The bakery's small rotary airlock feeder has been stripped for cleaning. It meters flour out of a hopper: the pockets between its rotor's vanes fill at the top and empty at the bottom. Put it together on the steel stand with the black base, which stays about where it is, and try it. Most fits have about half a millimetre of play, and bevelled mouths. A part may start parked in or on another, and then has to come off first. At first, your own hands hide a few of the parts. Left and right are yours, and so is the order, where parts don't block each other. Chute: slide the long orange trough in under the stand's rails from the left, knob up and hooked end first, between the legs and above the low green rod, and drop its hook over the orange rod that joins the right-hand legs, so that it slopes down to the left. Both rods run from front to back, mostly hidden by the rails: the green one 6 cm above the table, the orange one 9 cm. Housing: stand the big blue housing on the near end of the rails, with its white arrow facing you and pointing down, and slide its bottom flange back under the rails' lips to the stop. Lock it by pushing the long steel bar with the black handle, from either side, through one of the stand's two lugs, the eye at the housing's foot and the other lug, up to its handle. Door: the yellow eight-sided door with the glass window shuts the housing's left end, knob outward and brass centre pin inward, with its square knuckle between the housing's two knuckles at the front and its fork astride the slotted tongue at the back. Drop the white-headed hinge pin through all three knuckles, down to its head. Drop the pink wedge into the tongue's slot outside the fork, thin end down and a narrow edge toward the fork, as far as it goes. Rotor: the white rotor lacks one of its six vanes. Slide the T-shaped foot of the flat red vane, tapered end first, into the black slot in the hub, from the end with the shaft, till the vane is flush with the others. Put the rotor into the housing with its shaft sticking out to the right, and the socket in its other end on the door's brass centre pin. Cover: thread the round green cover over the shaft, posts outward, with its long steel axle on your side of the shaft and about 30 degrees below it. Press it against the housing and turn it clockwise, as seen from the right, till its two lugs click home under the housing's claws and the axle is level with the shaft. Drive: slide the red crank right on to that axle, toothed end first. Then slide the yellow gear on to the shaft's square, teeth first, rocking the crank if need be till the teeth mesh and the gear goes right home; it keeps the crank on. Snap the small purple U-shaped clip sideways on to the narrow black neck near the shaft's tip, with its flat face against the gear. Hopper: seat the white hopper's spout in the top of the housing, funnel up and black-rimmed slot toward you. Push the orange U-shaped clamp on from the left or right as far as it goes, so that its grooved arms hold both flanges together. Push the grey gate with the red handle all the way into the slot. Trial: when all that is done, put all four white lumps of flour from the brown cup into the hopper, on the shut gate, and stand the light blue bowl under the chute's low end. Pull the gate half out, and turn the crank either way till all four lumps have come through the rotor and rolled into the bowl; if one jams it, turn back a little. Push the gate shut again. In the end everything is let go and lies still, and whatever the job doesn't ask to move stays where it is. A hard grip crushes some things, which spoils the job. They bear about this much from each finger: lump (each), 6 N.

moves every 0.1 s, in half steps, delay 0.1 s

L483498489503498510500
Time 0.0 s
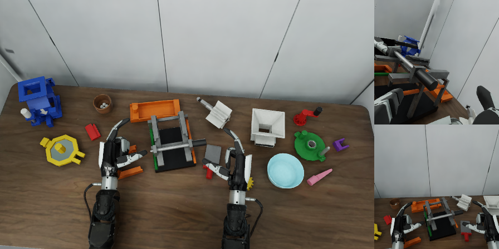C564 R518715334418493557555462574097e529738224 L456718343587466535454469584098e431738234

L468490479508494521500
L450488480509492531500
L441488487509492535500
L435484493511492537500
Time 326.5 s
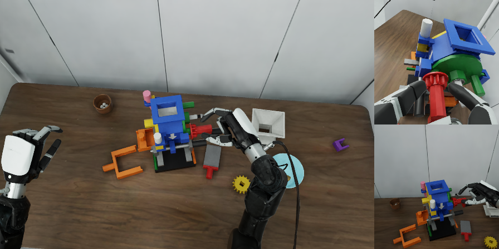C564 R509695340412547506492472596029e536726264 L409691331551559562530420552022e376719227

R502456496
R498480498
R498496498
hold
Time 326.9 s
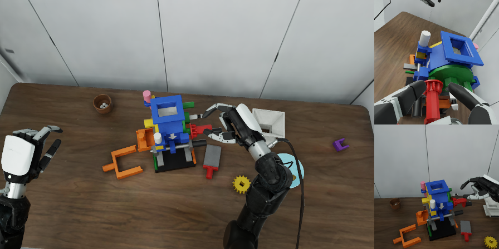C564 R510688340412547508492469595029e534723268 L409691331551559562530420552022e376719227

hold
hold
hold
hold
R515494487507502493510 L522502478496508500540
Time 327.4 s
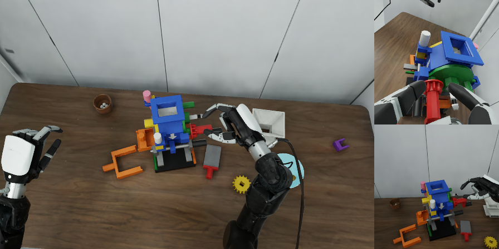C564 R510688340412546508492469595029e534723268 L409691331551559562530420552022e376719227

R530490473513506489510 L543504458494516503540
R537490469515506487507 L550506450494520504533
R538496477517508485500 L559514457492522505518
R537498485517508483500 L565520464488524505509
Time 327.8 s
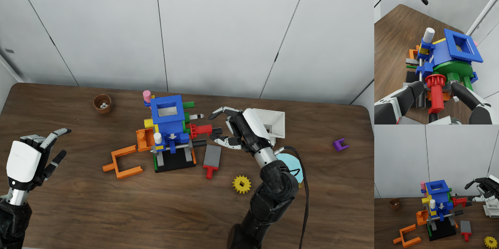C564 R514687336415551515494463593036e537725265 L416692325556562556536422551066e375718224

R535498489517508483500 L569522466488526505500
R535498491519508484500 L570522470490524505500
R534498493519508484500e538512471 L572524474490524505500
R532500493517510485500e537512469 L574524474490526505500
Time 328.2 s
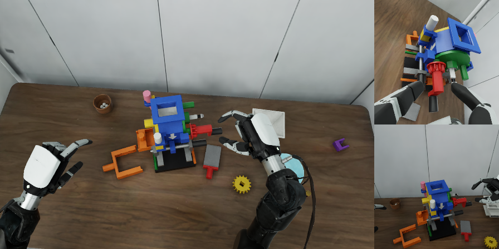C564 R521686334422557525494453588036e541727262 L429697319561568541546427551070e374717224

R522504494509506489500 L549512484494518503500
R517502492511504489500 L549512484494516503500
R522500494517506487500 L559518483492520503500
R526498494519506484500 L572524478490524505500e503502534
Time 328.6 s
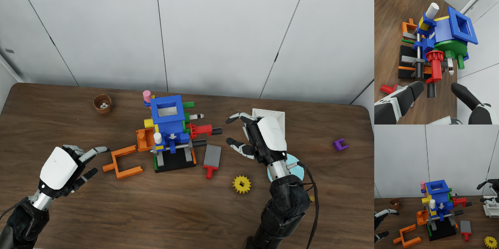C564 R525687333428561534494446584036e546728258 L439701315563572529555432549070e374718227

R518500494511504491500 L549512486496516502500e498498526
R518498494511504491500 L549512486496516502500
R519496492517504489500e526508472 L557520487494518504500
R525496490519504486500e529510465 L569526484493522507500
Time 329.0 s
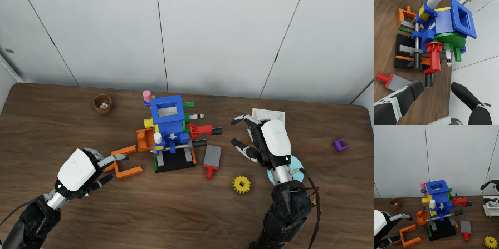C564 R529686332434562543493439579036e547730254 L450705311565574518562435544070e375718232

R517504491511502491500 L547514490496514504500
R515502491513502491500 L547514490497514506500
R519496488517502491500 L559520487495518508500
R523496486519502488500 L573522484495524508500
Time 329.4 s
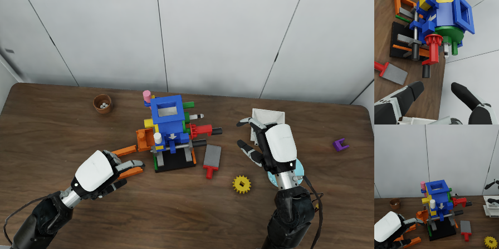C564 R532686331440562551490431572036e550731249 L460709308563577507569440540070e378720238

R517500492511502493500 L548512494496516504500e512500541
R519500488513502493500 L548514496499514506500
R523498482519502492500 L559520491497518510500
R528498478521502490500 L571524488497522512500
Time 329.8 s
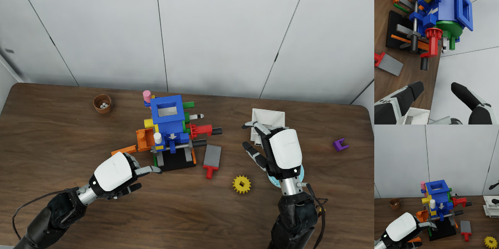C564 R536685328445559559487424564036e552732245 L471713306559580497577445533070e382721246

R521502486512502495500e539500463 L548512494499514506500
R529500482512502495500e550496452 L548514496501514508500
R535502469515502491500 L560522493499518514500
R543504462519504488500 L573526490499522516500e544494571
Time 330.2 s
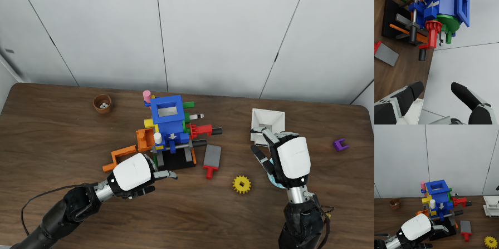C564 R541684325448554566484418555036e558733237 L481717304553584489583451526070e387722255

R530504477512504495500e544492448 L550510494501514508500e524490550
R536508471508506495500e553486435 L548514500501512512500
R543514458509506489500 L558522501504516518500
R550516450511508489500 L572526500504518518500
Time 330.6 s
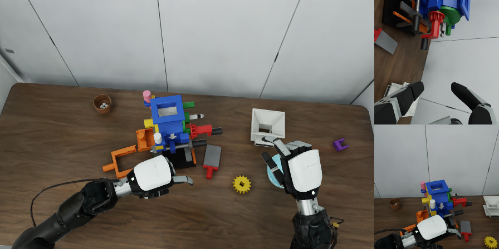C564 R548684319454549574482414547036e565732227 L491722303544588483590459516070e394721265

R535510469505506494500e537482439 L576522502504518518500
R517508487e543478458 L575526504506516522500
R502506496 L575524506508516521500
R496504498 L548512502505512512500
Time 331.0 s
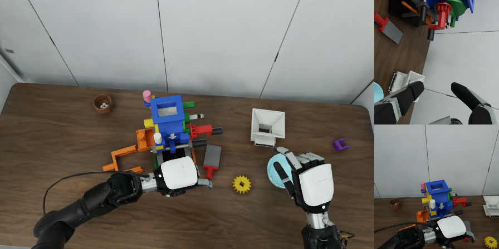C564 R554685314458548577481412544036e571729217 L505728303529594481596471506070e407720275

Re533480483 L549512508505508514500
Re542474480 L559520513508508519500
L573524514510510521500
L553510508507506511500
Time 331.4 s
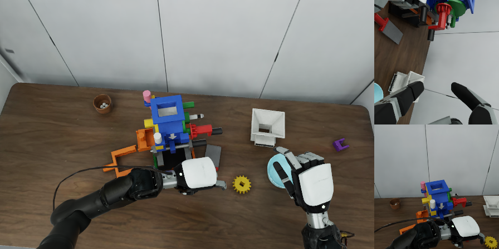C564 R554685314458548577481413544037e576727214 L515732305518597483598482499070e418717282

Re531480487 L549508512509502513500
Re537474485 L560514519511502517500e567470530
L568516518509502517500
L551506512509502511500
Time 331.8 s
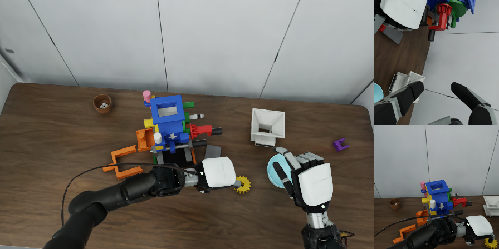C564 R553686314458549577480413545037e579724213 L526735307507599488600492496070e430714287

L541504513509500509500
Re529478489 L537506513509498509500
Re531476489 L535506513507498507500
L533502507504500506500
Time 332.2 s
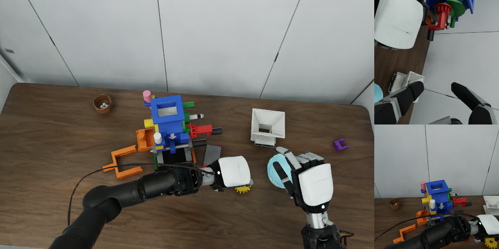C564 R554685314458548577481412544037e581723212 L534736310501600494600499496070e439710290

L525502508504498504500
L521500508506498503500
L519502506
Re522482494 L518500504504500504500
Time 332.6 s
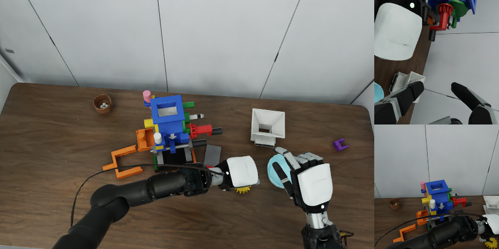C564 R553686314458549577480413545037e583721212 L538737311498600496600501497070e445709290

Re522482494 L517500507
L517500507504498504500
L510500505
L506498501
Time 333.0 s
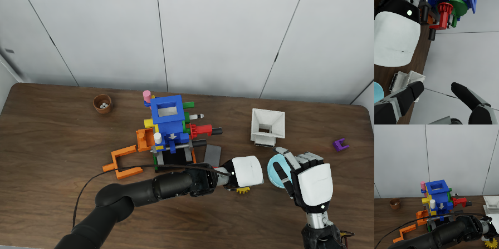C564 R554686314459549577480413544037e585720211 L541737311497600498600503497070e448707290

hold
L498500504
hold
hold
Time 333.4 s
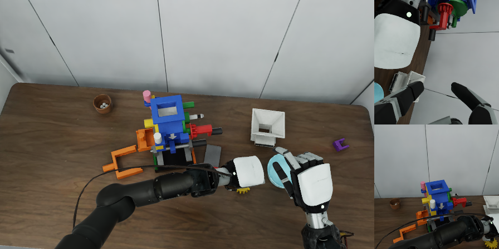C564 R553686314459549577480413545037e585719211 L542737311497600498600503498070e448707290

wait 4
L500514502
L500528502500500498500
L502536500
L500540496500502498500
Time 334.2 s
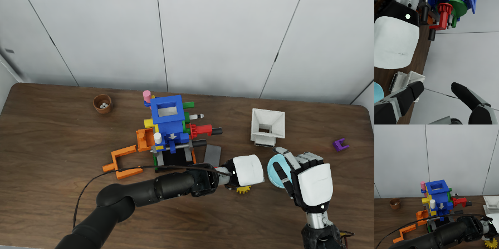C564 R553686314459549577480413544037e586719211 L542740313497600500600503499070e448708290

L499534494
L499526492
L499520494
L501518494
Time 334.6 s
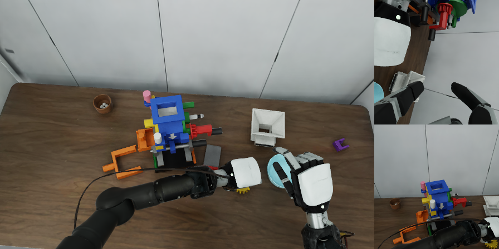C564 R554686314459549577480413544037e586719211 L541745313497600500600503499070e448710288

L501512492498502500460
L501508492498504500460
L503502492498504500460
L501502494498502500460
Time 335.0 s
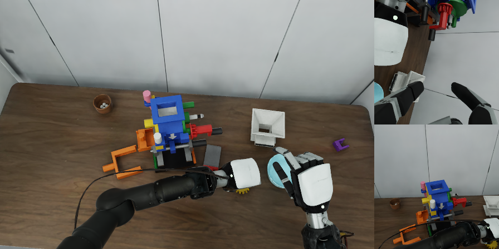C564 R554686314459549577480413544037e586719211 L541747313497600500600503498058e448710288

L501502494500502500460
L501482494
L501462494
L502448498
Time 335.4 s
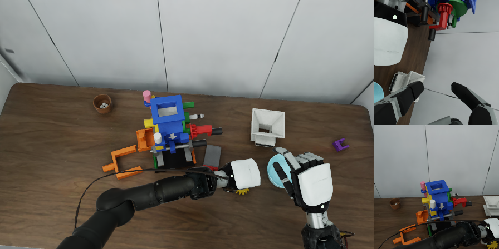C564 R554686314459549577480413544037e586719211 L541746312496600500600504498058e448710288

L504436504
L504456506
L503478506
L500494502
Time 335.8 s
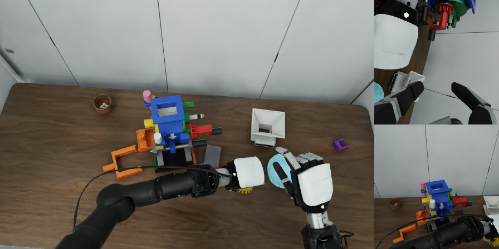C564 R554686314459549577480413544037e586719211 L542738312497600500600503496058e448707290

L500496502
L500496502
L500496502
L500496502
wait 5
R484488479509496491500 L503490486487498489490
R469478461519494482500 L504478472474496480490
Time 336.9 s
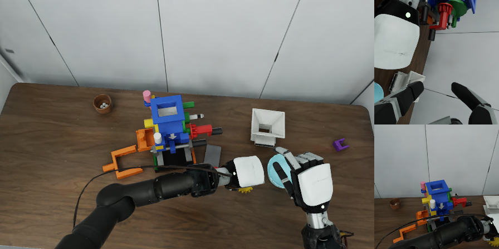C564 R553685313459548577480412544037e586719210 L542737311498600499600502497058e448708290

R452478454524490478500 L502474474470496474490
R448480460524488478500 L498480482470494474490
R447484462524488478500e517484492 L495478486472494476490
R445486463524488480500e524478494 L495476484472494476490
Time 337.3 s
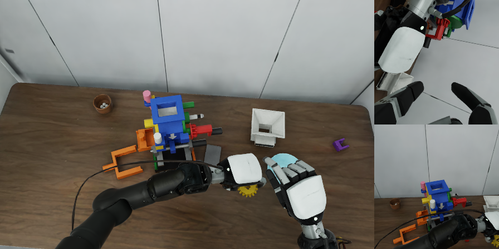C564 R545681306460541582465411527037e586719208 L543731307515597479599485502058e445711287

R442494459520484478500 L495472486472494474490
R442496457520484478500 L495472488472494472490
R442498453522482480500 L491472491472494472490
R442498451522482480500e524476498 L489470491472494474490
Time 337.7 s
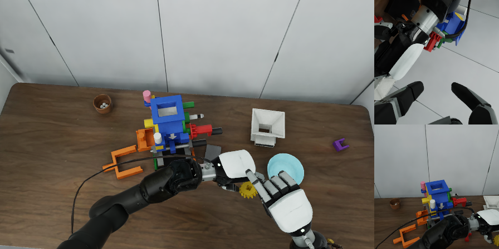C564 R534678298458533584450414509037e588716207 L542725305533586462594469510058e442716283

R465500471513490489500e534466501 L487470493472492474490
R485504489501496494500 L488468495472492474490
R498506500 L484468495472492474490
L482468498472492474490
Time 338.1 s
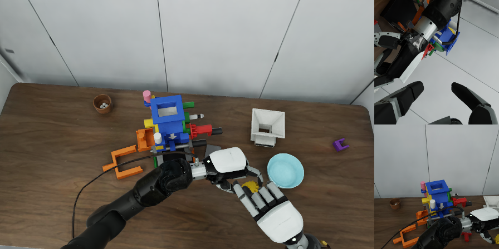C564 R528678293454529584444417499037e592712207 L540718303549570448587456522058e440721278

Re516482505 L480468500472490474490
Re518480504 L480470502472490474490
L478470502470490474490
L476470502470490476490
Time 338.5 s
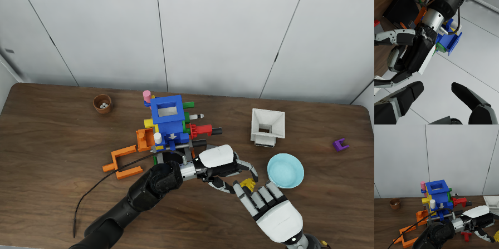C564 R528679293455531584444417500037e594710207 L536711303562549439577447536058e438725272

L476470502470492474490e491520467
L476468502470492474490e493518466
L476474502472492476490
Re510488505 L474474502470492476490
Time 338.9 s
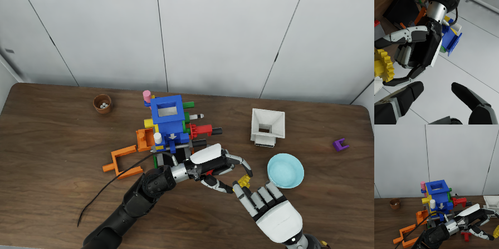C564 R528679293455531584443417500037e594710207 L531703304572524435565443551058e438729266

Re510488505 L476470500470492474490
L476468500470494474490
L476466498472494472490
L478466500472494472490
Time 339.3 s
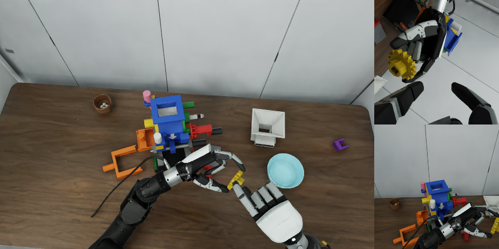C564 R528679293455531584443418500037e595709207 L527697304576498435553445565058e439732259

L480466498472496474490e502510472
L484470497476498478490e496506482
L488478495485500485490
L492486495487500489490
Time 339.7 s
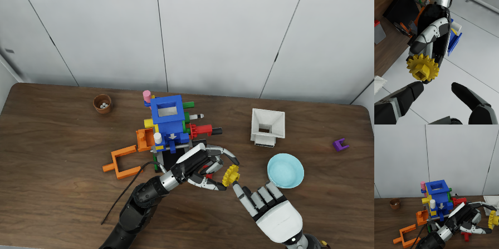C564 R528679293455531584443418500037e596708207 L523689304575474440542449575058e440734253

L492486499489498489490
L494486499489498489490e492502497
L494488501491498491490e484502503
L496492494494500495490
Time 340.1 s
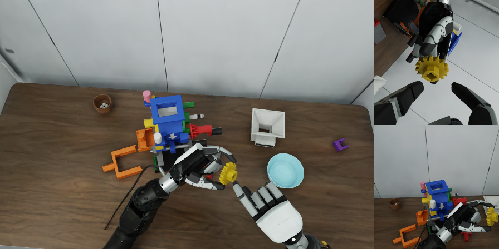C564 R528679293455530584443418500037e596708207 L521686305573463443537452579058e440735251

L496488496493502493490
L498490496496500494490
Le486500505
Le485500507
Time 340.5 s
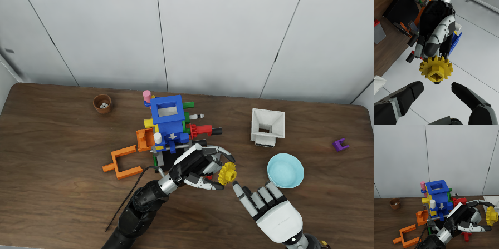C564 R528679293455530584443418500037e596708207 L520684304572458444536454581058e439735251

L501504494
L500498496
L500496496
L500498498
